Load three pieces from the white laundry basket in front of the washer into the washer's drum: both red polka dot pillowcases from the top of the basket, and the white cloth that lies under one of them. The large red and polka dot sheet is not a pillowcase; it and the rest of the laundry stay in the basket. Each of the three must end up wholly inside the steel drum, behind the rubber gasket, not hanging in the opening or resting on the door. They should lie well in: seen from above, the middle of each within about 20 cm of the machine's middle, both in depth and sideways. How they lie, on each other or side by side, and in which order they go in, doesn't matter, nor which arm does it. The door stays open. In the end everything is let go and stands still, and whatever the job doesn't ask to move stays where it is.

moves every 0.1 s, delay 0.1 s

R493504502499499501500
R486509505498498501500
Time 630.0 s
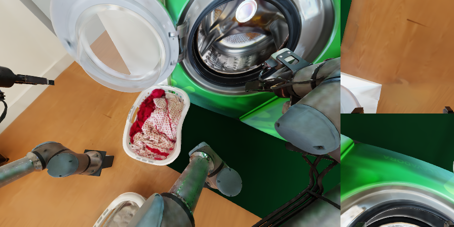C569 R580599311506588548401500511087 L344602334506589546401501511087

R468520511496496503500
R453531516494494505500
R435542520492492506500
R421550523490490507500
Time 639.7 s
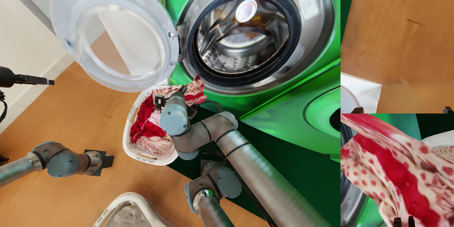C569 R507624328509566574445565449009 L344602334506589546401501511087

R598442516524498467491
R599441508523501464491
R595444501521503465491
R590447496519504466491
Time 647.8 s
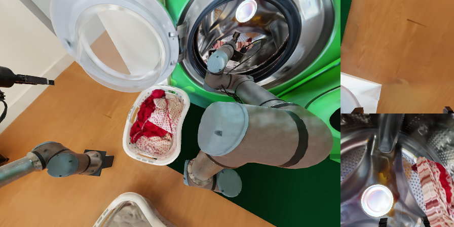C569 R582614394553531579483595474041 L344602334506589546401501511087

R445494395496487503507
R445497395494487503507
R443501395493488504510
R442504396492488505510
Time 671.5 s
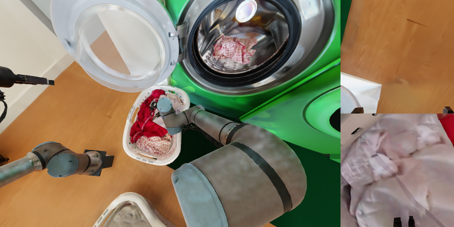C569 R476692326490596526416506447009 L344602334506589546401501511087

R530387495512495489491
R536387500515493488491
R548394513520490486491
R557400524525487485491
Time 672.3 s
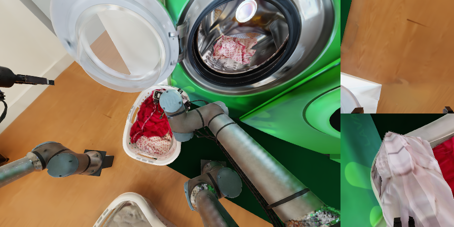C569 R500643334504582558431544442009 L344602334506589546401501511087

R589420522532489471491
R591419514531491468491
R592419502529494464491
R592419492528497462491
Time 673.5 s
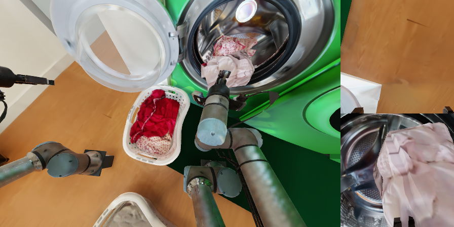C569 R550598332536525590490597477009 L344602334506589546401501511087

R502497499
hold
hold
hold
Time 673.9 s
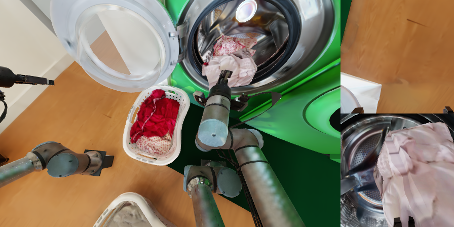C569 R551598332536524590491597477009 L344602334506589546401501511087

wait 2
R504501508
R508501516500501500491
R518502537501504499491
R527504555502505499491
R537505574502507499491
R544506588503509499491
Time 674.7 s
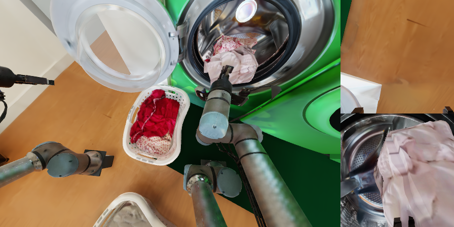C569 R555598342539523589491597479009 L344602334506589546401501511087

R549507597503510498491
R552507602503510498491
R553508605503510498491
R554509606503510498491
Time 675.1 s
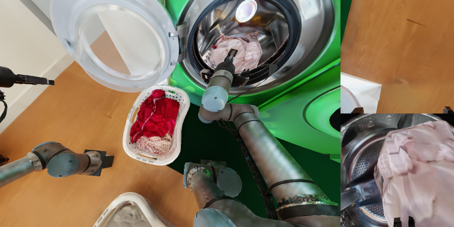C569 R567599365546520586491598482009 L344602334506589546401501511087

R553513605502511499491
R553516604501511500491
R551522600499511501491
R549526597497511502491
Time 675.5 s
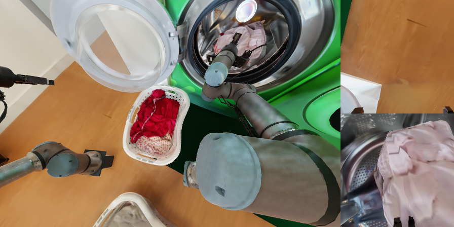C569 R580601390553519582490598484009 L344602334506589546401501511087

R548533593495511504491
R546538591493511505491
R542540582491510507491
R538541574490510508491
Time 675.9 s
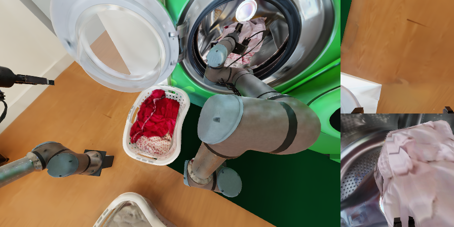C569 R591609413560524576485597481009 L344602334506589546401501511087

R534542565489509510491
R531542558488508511491
R530545553486507512491
R528546550485507513491
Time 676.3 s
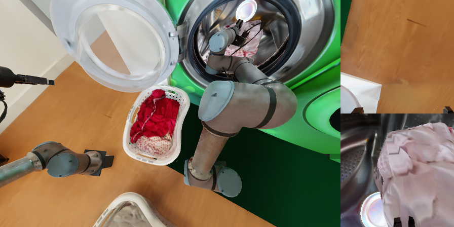C569 R599618428562536569476593473009 L344602334506589546401501511087

R527546548485506514491
R526547548484506515491
R523542542486505513491
R520537536488505512491
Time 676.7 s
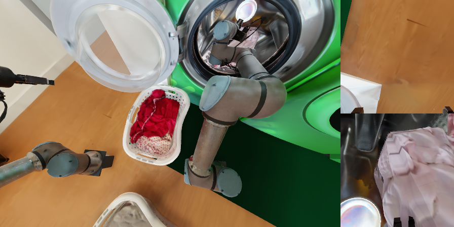C569 R606629440561551561464586464009 L344602334506589546401501511087

R514527525491504508532
R509518515494503505532
R505511508497501503532
R503507504498501502532
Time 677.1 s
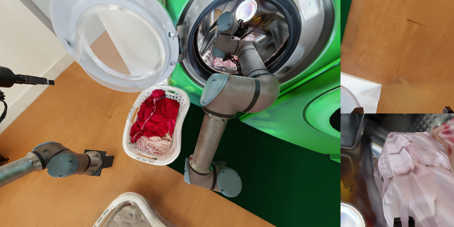C569 R609634446559559555457581459017 L344602334506589546401501511087

R501505502499500501524
R501504501499500501510
R500503500
R500502500
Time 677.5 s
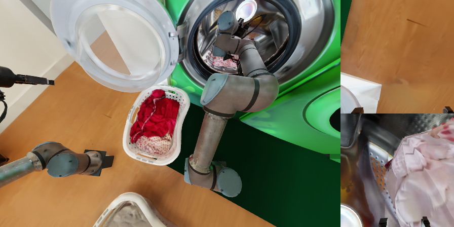C569 R609635446558560555456580459041 L344602334506589546401501511087

hold
hold
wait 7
R497495494502499498500
R494491488504499496500
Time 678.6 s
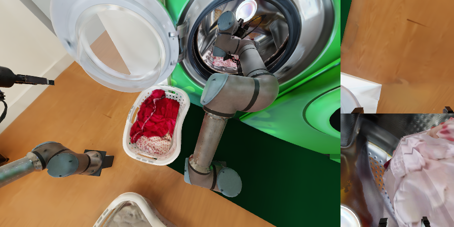C569 R609636446558561555456580458041 L344602334506589546401501511087

R486479473509497491500
R478467460513495487500
R469459443516493485500
R462453430518491483500
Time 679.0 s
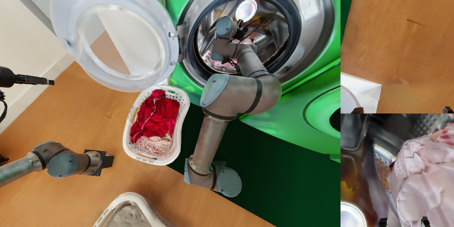C569 R606631440561552561464586463041 L344602334506589546401501511087

R457454419517490485500
R454456412515489487500
R453461407511489491500
R451466404508488493500
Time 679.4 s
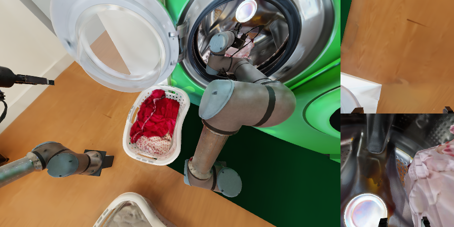C569 R596620420560535572477594473041 L344602334506589546401501511087

R451471402505488496500
R450476401503489497500
R449481401501489499514
R449485400499490500514
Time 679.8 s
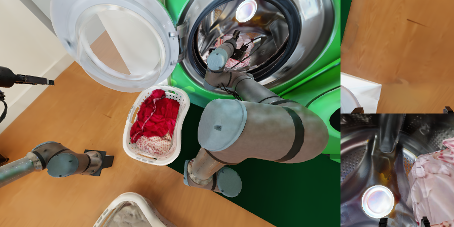C569 R584613397554530578483595475041 L344602334506589546401501511087

R448489400497490502525
R448492400495490503525
R448495400494490503526
R448497400494490503522
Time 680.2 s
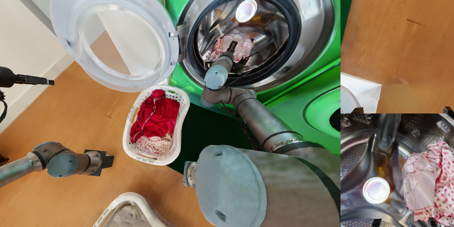C569 R571610373547533582484594471062 L344602334506589546401501511087

R451498406494491503522
R454498411494492503519
R463499428495493503515
R470499443496495503511
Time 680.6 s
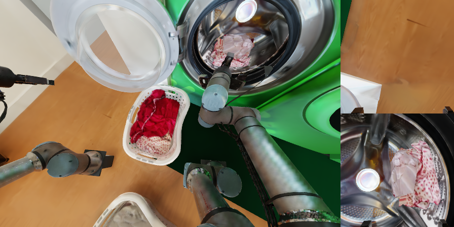C569 R559610351540538583484592465082 L344602334506589546401501511087

R480500462498496502506
R488500477
R493500488
R497500494
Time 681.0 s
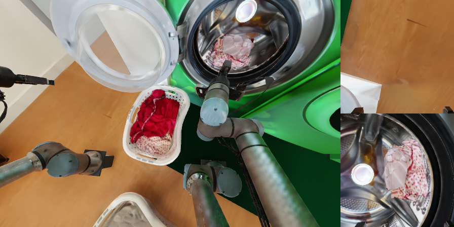C569 R555610342537540584484591463087 L344602334506589546401501511087

R498500497
hold
hold
hold
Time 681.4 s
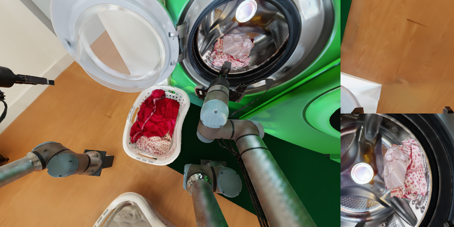C569 R554610341537541584484591463087 L344602334506589546401501511087

hold
hold
hold
hold
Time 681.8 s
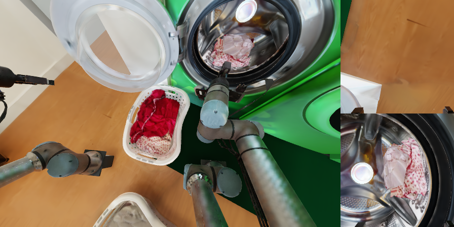C569 R554610341536541584484591463087 L344602334506589546401501511087

hold
hold
hold
hold
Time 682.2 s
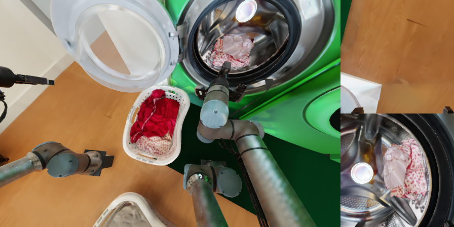C569 R554610341536541584484591463087 L344602334506589546401501511087

hold
hold
hold
hold
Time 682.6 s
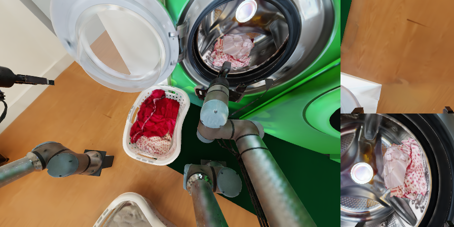C569 R554610341536541584484591463087 L344602334506589546401501511087

done
